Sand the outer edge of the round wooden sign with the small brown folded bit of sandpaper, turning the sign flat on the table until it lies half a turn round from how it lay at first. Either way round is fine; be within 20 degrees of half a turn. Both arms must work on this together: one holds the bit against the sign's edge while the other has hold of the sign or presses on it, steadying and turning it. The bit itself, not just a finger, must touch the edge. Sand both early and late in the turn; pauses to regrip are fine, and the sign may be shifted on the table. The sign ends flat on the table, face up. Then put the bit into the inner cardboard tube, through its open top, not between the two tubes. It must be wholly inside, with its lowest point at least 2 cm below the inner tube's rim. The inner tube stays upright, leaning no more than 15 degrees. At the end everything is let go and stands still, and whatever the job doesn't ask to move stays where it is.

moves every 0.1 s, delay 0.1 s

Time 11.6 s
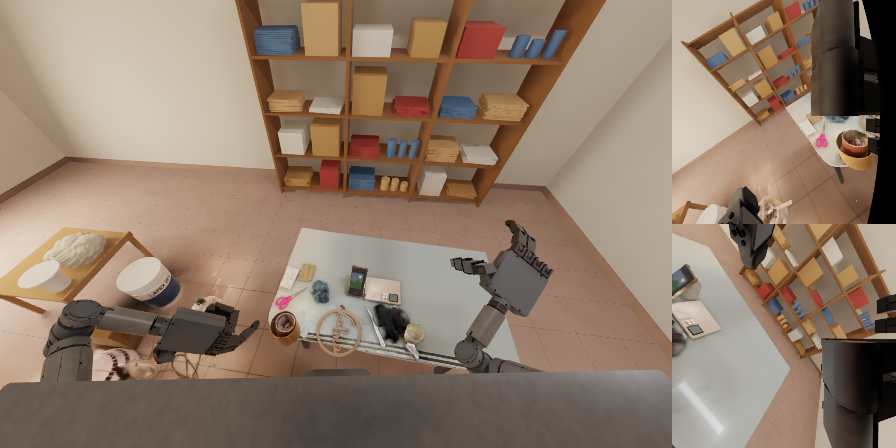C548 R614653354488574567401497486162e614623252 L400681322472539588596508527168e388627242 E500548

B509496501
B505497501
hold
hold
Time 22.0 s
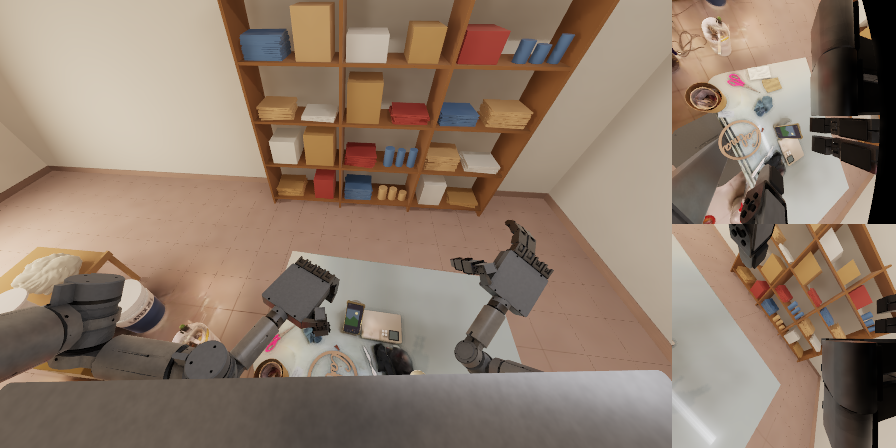C548 R611651352488574566401497486161e612621250 L487663315505599491485509598066e391604277 E500548

R490504492498495499500 L500508499501500499500
R490504492499495498500 L500508499
R490504491499495498500 L500509499
R491504491498495499500 L501508499
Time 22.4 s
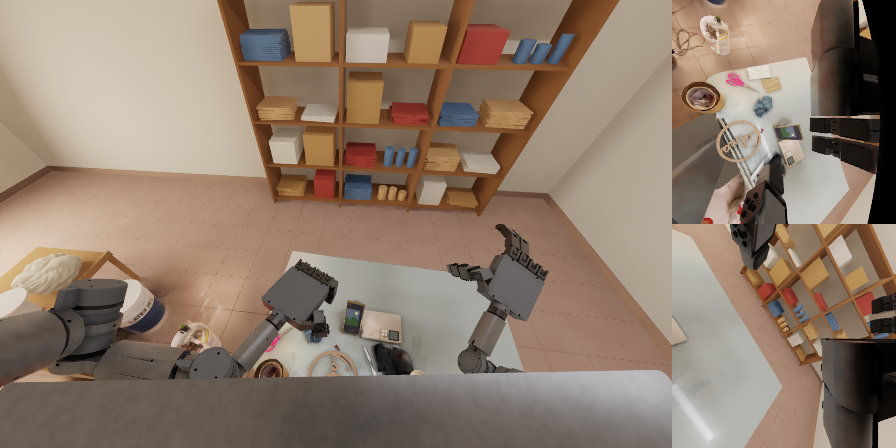C548 R606653348485576564403499478157e614621247 L487667315506600492485509598066e391605275 E500548

R491504492498495499493 L500508499500501499500
R490504492498495498493 L500508499
R490504492498495498500 L500509500
R490504492498495499500 L500508500
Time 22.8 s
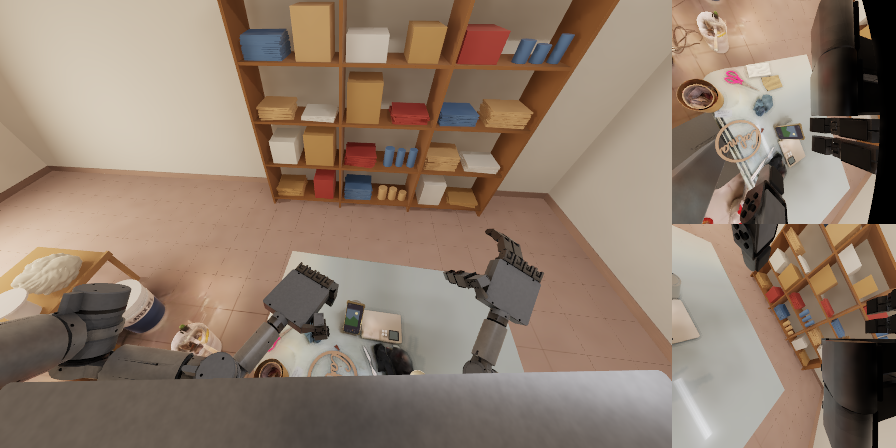C548 R602655344482578560405501470151e617621244 L487671314507599492486509599066e392607274 E500548

R490504492498495499500 L500508499501501499500
R491504492499495498500 L500508499
R490504492499495498493 L500509499
R490505492498495498493 L501508499
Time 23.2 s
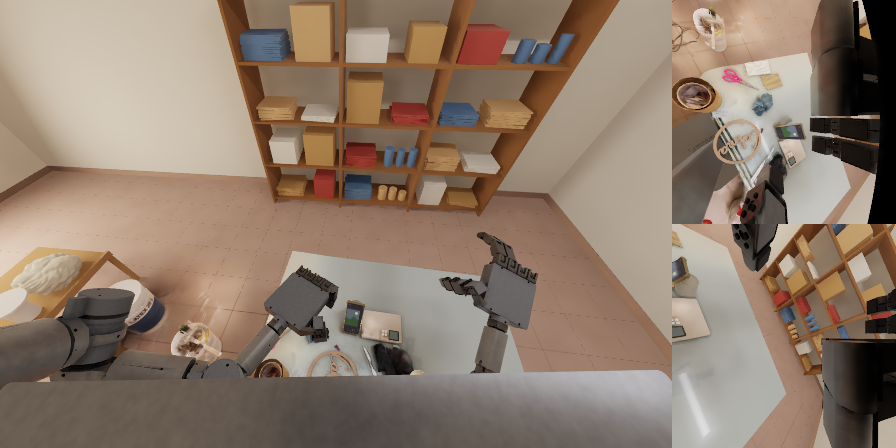C548 R597656341479580557407502463147e620620242 L487674314508599493486508599066e393608272 E500548

R490504492498495499500 L500508499
R490504492498495499500 L500508499500500499500
R490504492498495498500 L500508499
R491504492498495498500 L500509499501501499500
